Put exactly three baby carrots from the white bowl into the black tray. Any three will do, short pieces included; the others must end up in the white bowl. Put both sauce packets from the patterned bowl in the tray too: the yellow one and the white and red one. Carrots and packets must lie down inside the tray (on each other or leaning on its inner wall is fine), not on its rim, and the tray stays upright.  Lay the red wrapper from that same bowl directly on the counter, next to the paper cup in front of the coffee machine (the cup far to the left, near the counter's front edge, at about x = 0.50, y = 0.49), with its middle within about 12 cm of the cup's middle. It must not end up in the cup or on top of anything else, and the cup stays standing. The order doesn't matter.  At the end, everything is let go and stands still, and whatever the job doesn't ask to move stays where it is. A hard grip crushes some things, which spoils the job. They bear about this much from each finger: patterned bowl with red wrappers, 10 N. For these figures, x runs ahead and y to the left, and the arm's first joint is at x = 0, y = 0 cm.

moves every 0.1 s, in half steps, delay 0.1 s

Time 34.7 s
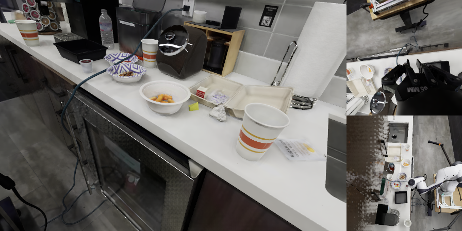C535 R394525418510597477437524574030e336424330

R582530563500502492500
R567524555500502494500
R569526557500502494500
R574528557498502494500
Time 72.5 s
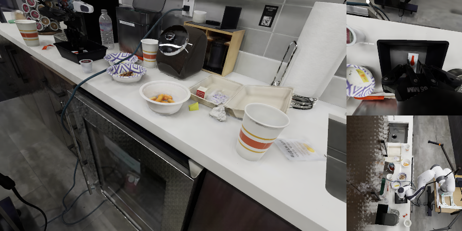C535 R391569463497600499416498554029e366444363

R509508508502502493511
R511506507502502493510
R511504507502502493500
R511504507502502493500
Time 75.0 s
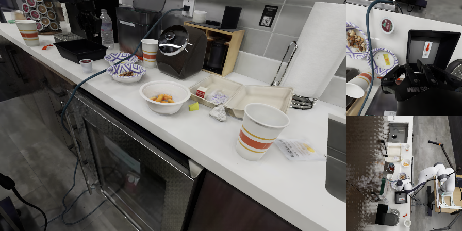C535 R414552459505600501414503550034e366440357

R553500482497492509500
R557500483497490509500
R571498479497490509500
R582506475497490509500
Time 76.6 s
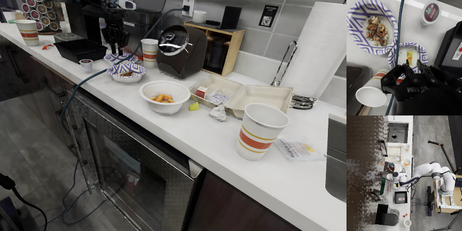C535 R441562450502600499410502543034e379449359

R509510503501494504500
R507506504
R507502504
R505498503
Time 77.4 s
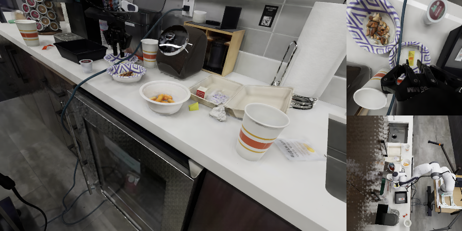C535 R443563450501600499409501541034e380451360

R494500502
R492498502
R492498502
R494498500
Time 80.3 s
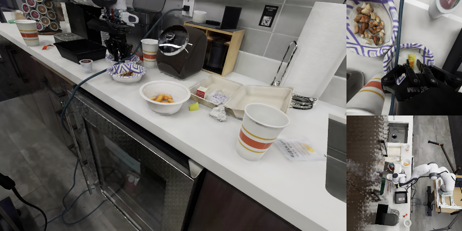C535 R443573451501600500409501541028e383455362

R497510490
R497510490
R497510490
R497510490
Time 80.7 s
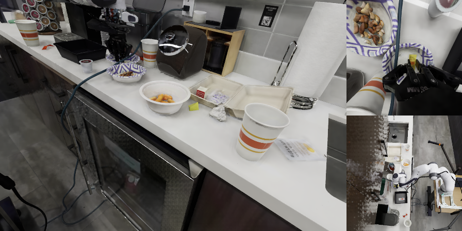C535 R443573451502600500409501542023e382455362

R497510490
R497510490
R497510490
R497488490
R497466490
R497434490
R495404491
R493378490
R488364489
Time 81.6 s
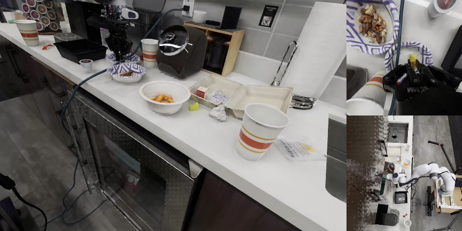C535 R444568452503600501409503542023e381453361

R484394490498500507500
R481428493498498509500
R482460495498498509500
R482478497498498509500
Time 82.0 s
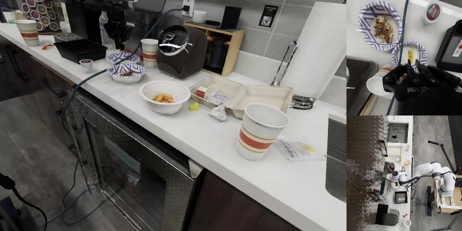C535 R445555451505600500410505543023e377448359

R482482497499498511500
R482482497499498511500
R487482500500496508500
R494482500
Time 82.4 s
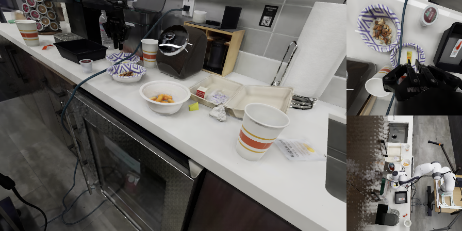C535 R443555450502600499410503543023e377448358

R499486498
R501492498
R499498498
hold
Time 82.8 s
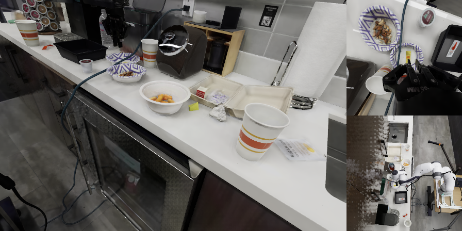C535 R443553450501600500409501542023e377447358

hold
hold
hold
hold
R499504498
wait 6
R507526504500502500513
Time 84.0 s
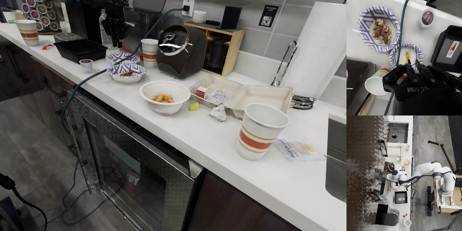C535 R442553450500600499409501541023e377447358

R514548504502502501513
R514550506502502501511
R517560509
R517558509
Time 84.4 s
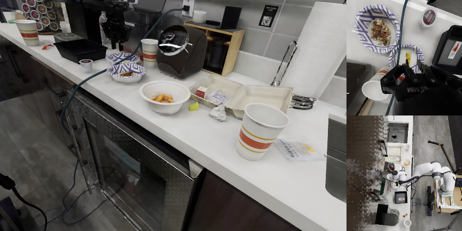C535 R442557450499600499409500542036e378449358

R516554512
R516548512
R516538512
R516532510
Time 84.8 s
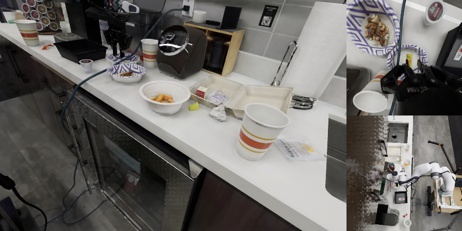C535 R443564450498600499409498542036e381451360

R516528510
R516526510
R514528511
R513528509
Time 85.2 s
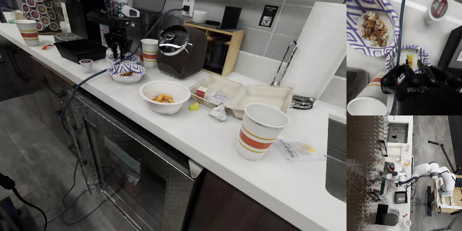C535 R443567450497600500410498543036e382453360

R513524509
R515518508
R515514508
R515510508
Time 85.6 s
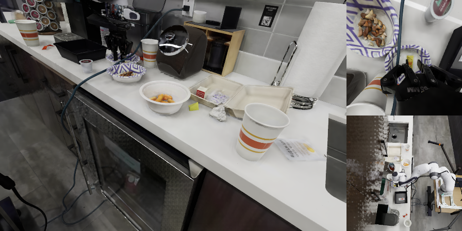C535 R443569450497600500410497543036e382454361

R515510508
R515510508
R512510507
R508506506
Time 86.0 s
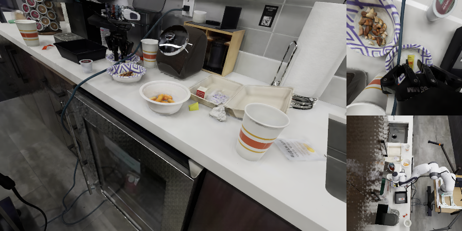C535 R444570450498600500409498542036e383454361

R504504505
R504500505
R503498503
R503496503
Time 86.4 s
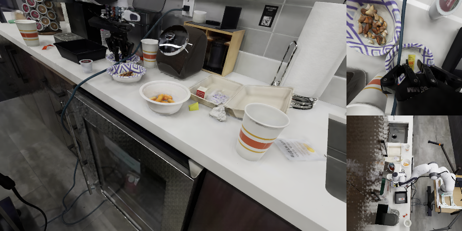C535 R444571451500600500409500541036e383455362

hold
hold
hold
hold
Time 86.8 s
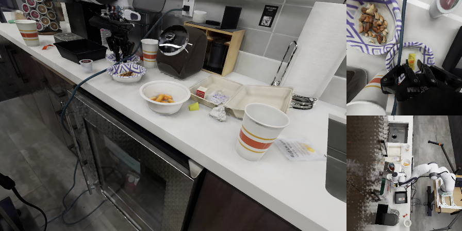C535 R445571451500600501409500542036e383455362

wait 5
R497506497499500502500
R496510495499500504500
R496514495
R497516497
R499514496
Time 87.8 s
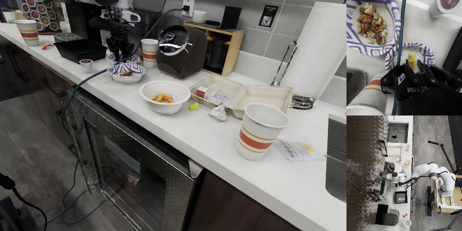C535 R444572451499600500409499542036e383455362

R501512498
R502510499
R502508499
R501508498
R499508498
R499508498
R499508498
R499508498
R499508498
R499508498
R499508498
R499508498
R499508498
R499508498
R499508498
R498508499
R498508499
R498508501
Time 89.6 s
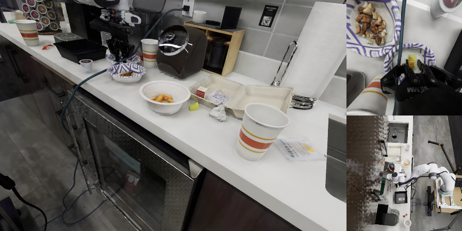C535 R445573451499600500410499543036e384456362

R498508501502500501486
R498508501502500501486
R496508499502500501489
R492510502
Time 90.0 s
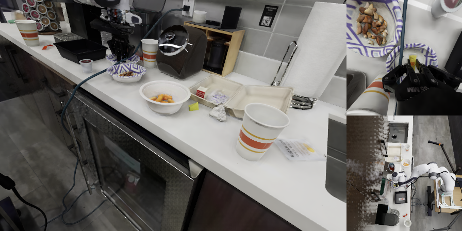C535 R445573450499600500410499543024e384456362

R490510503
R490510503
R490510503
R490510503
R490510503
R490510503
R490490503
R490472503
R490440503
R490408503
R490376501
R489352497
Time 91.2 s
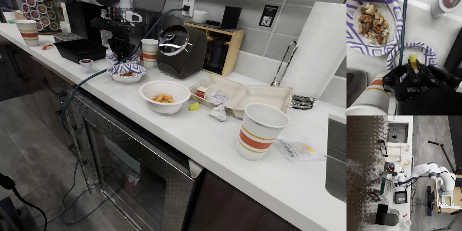C535 R446570451499600501410499543022e383455362

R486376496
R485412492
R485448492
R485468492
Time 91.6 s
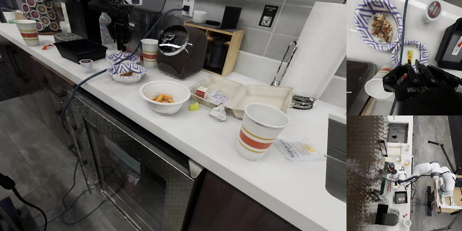C535 R446557452499600501410499543022e380451359

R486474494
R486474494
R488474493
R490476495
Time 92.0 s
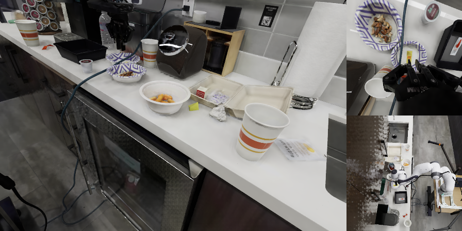C535 R445556451498600501410498543022e380450359

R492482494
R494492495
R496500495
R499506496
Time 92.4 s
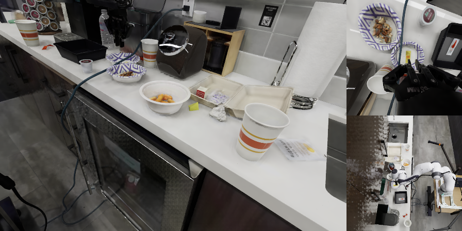C535 R444552451498600501410498543022e379448358

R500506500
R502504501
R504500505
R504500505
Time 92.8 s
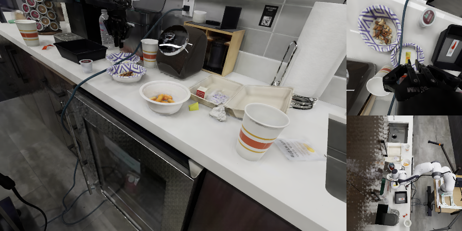C535 R444553450498600500410498543022e379448358

R504500505
R504500505
R504500505
R504500505
R504500505500534500540
R504500505500568500540
R506500505498610501540
R505500503496636499540
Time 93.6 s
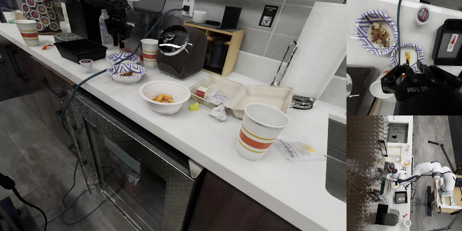C535 R444553450497600501419497559037e378448358

R503498503494650500535
R502498506494656500527
R502496506494646500518
R501498504495632497510
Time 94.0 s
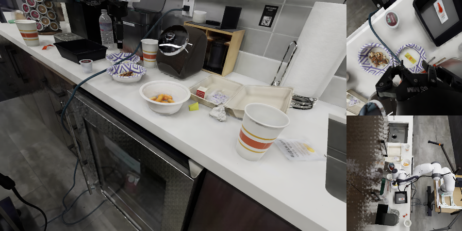C535 R444553451496600501479498598071e376448360

R509518508495602497500
R512536511495578497500
R511538509495550497500
R512550513495536497500
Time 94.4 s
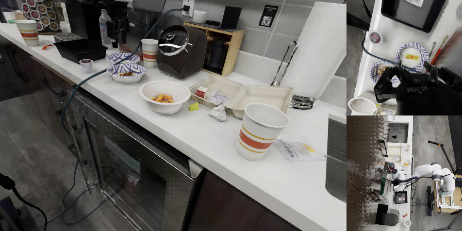C535 R445554451497600501528500596077e375448362

R513552515497528497500
R513550517497524497500
R513542517498520499500
R511536516498514499500
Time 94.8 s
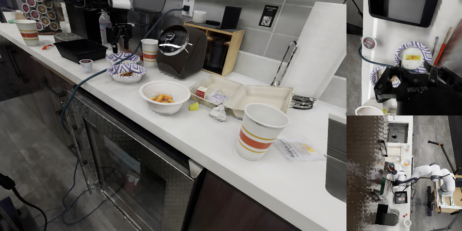C535 R446560451497600500541501591077e375450364

R511532516498510499500
R508530514498506499500
R507530515
R507532515
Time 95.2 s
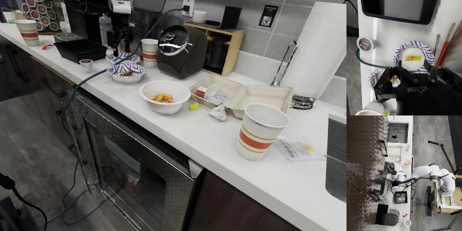C535 R446563451497600500543502590077e377452365

R507530515
R506524513
R506518513
R508514512
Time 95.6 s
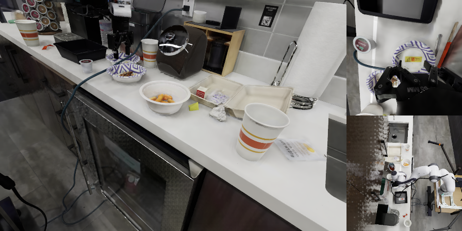C535 R446566452496600500543502590077e377454366

R508510512
R506510513
R503512511
R502510508
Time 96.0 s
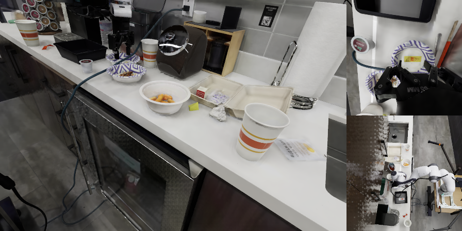C535 R447567452497600500544502590077e377454367

R503506503
hold
R501498498
R499496496
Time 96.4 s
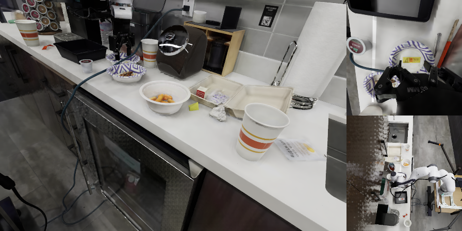C535 R447568454498600499545502589077e377456368

R497496497
R497498497
R497498497
R497498497
R497498497
R497498497
R492496488500494500460
R488496481500488500460
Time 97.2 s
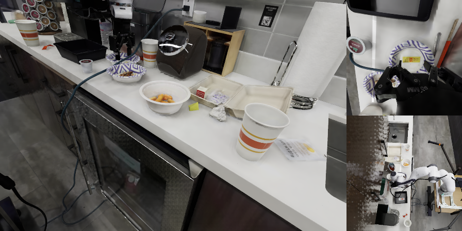C535 R447568454498600499545502589074e377456368

R483496472500472500460
R480494466502458499467
R485494471504420499476
R489492478504386499485
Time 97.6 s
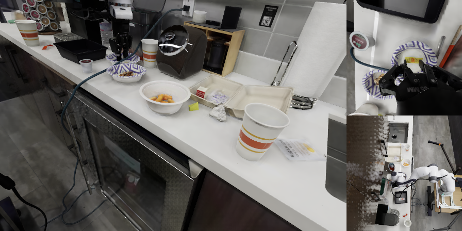C535 R446568452497600499533502594043e377455367

R495494483504362499494
R498494486503350497500
R498496488503350497500
R499496490503352497500
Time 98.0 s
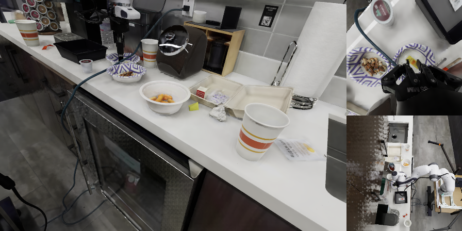C535 R445568450497600499469500595031e379453364

R500504492503380497500
R500510492504406499500
R502518491504428499500
R503522495504438499500
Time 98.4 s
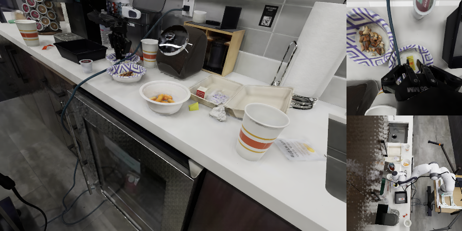C535 R444568449497600500422498563031e381453361

R505524496503458497500
R506524500503474497500
R507522502503484495500
R507518502501488496500
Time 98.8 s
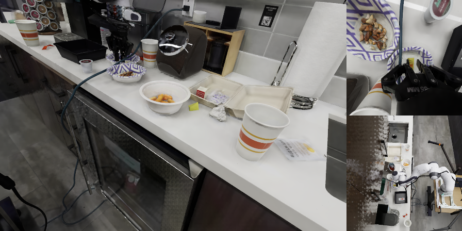C535 R444570448495600500412496547031e383454361

R507516502501492496500
R507516502503492495500
R509516503503494495500
R509516503503494495500
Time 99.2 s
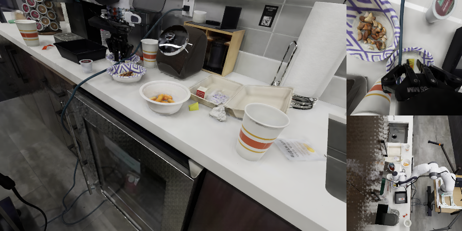C535 R444572448495600500411496546031e383455361

R509516502503494495500
R509516502503494495500
R509512502501494496500
R509510502501494496500
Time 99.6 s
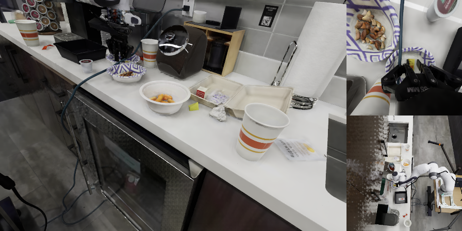C535 R444573449495600500411496546031e384455361

R508510500501494496500
R508510500501494496500
R508510500501494496500
R506510500501494498500
R504510501
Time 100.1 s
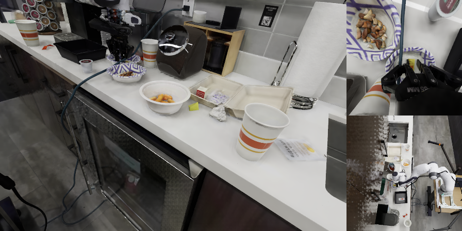C535 R444573449497600500411497545031e384455361

R502510499
R500510500
R498510499
R498510499
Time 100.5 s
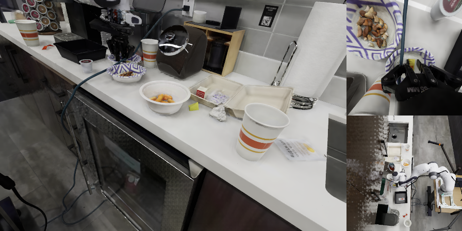C535 R445573449497600500410497543031e384455361

R498508499
R498508499
R498508499
R498508499
R498508499
R498508499498500494500
R499508498495500491500
R495508497495502491500
R491508497496504493500
R488508495497504497506
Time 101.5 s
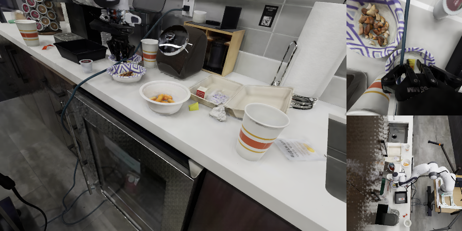C535 R446573449500600500409500542031e384455361

R485508492497506497506
R483508486496506499505
R480508483496506499500
R480506481496506499500
